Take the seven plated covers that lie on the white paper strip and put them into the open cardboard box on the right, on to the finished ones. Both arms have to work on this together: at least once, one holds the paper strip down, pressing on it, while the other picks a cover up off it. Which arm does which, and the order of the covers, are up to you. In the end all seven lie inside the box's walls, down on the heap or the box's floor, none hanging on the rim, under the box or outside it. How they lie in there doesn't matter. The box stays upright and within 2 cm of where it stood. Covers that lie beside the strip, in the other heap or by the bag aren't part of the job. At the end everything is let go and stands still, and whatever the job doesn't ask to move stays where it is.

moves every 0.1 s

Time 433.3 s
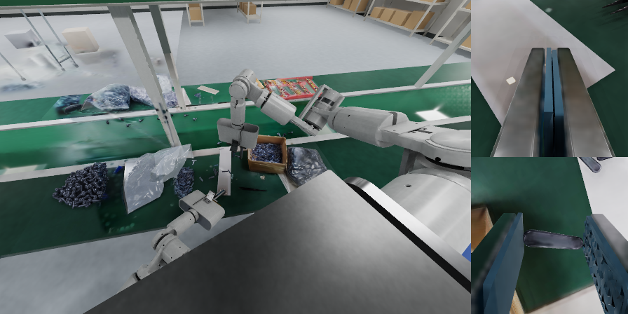C552 R501647366500600500406500535028e563589353 L482671333552546572581500441000e414638212 E472552

R559498522500504500500
R561500522500504499500
R561501522500503499500
R553516520500503500500
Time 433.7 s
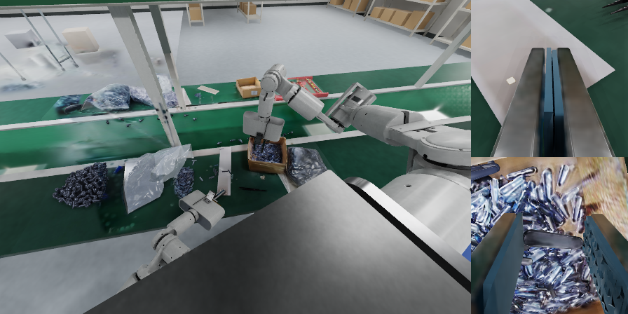C552 R526648376500600500408500540028e585590355 L482671333552546572581500441000e414638212 E472552

R544530516500503500500
R526535508500503500500
R508537502
R502527500500501500500e500515492
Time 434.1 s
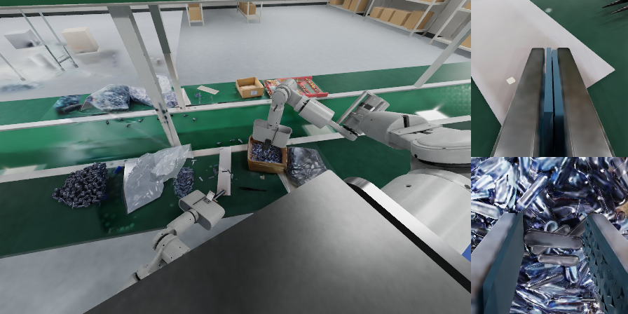C552 R535662379500600500409500543028e596595352 L482671333552546572581501441000e414638212 E472552

R501516500
R500509499500501500514
R500504499500500500514
R500501500500500500507
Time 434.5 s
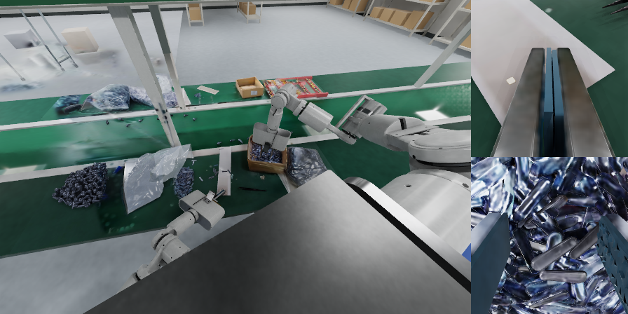C552 R535666379500600500410500543041e596597351 L482671333552546572581501441000e414638212 E472552

hold
hold
hold
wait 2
R500491500500503500500
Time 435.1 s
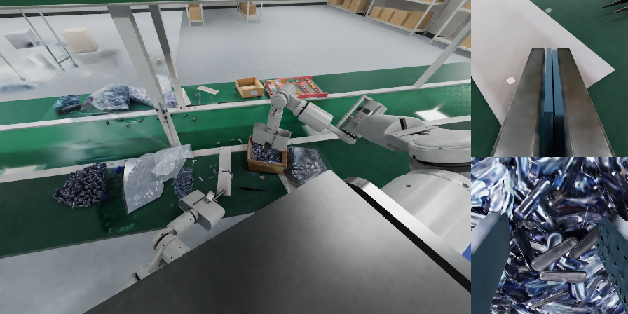C552 R536665379500600500410500544041e595597351 L482671333552546572581501441000e414638212 E472552

R500483500500507500500
R495466499500514500500
R489452498500520500500
R467464493500522500500
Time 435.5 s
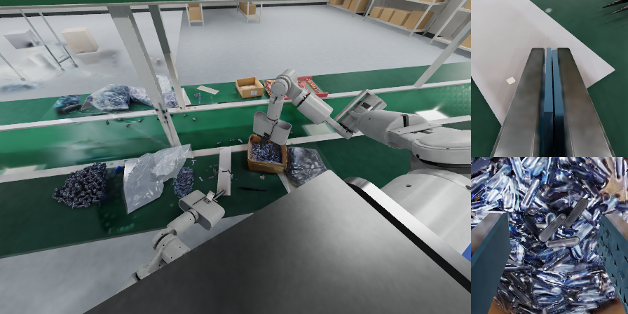C552 R531651378500600500425500566041e589593353 L482671333552546572581501441000e414638212 E472552

R448479488500523500500
R440490486500523500500
R438497486500523500500
R439504485500523500500
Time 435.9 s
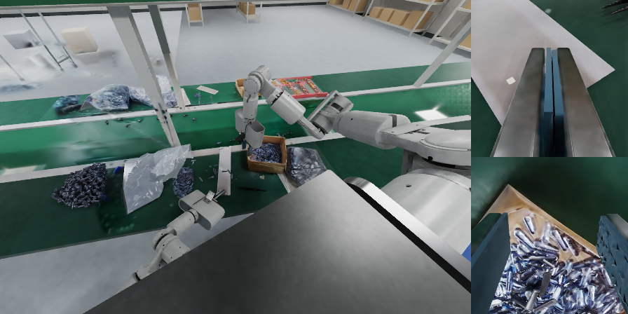C552 R506648372501600500454501589041e565594352 L482671333552546572581501441000e414638212 E472552

R439507484500523501500
R449522483500523500500
R458535483500522500500
R473536485500517500500
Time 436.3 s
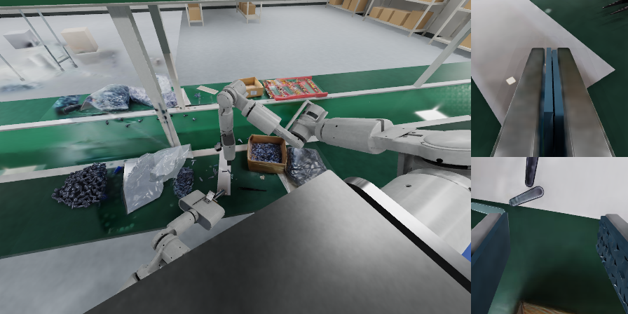C552 R486658366500600500487500599041e547597344 L482671333552546572581501441000e414638212 E472552

R486533490500514500500
R491523494500510500500
R495514495500506500500
R498507497
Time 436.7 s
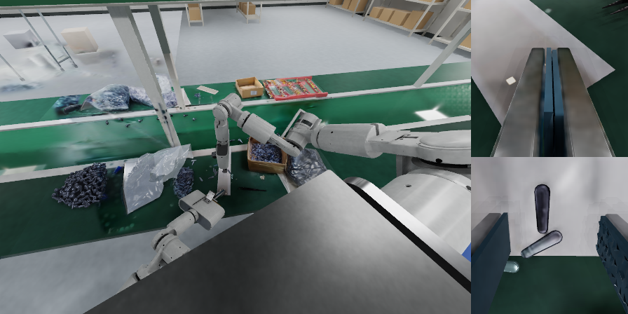C552 R483667364500600500501500600041e544601340 L482671333552546572581501441000e414638212 E472552

hold
hold
hold
R498502499500499500477
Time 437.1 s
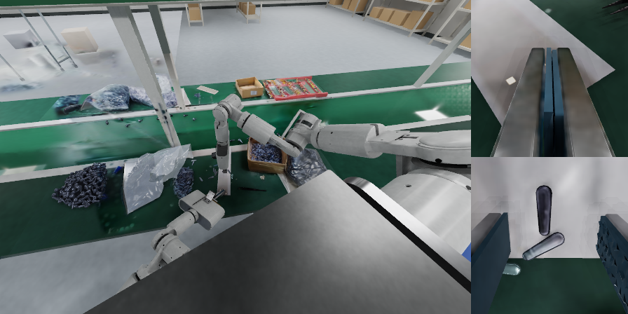C552 R482667363500600500501500600036e544601339 L482671333552546572581501441000e414638212 E472552

R495505497500498500477
R495507497500499500487
R496509498
R498509499 L500500500
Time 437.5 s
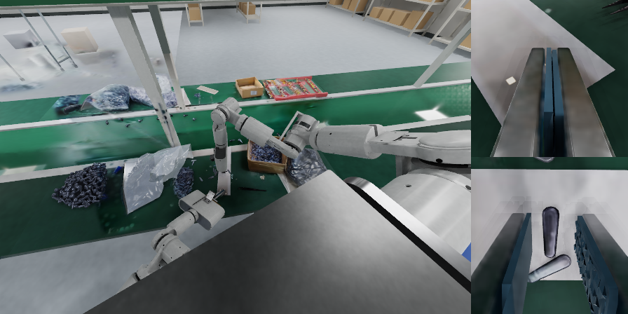C552 R480670362500600500500500600020e543601338 L482671333552546572581501441000e414638212 E472552

R499508499
R500505500
R500503500
R500501500500499500486
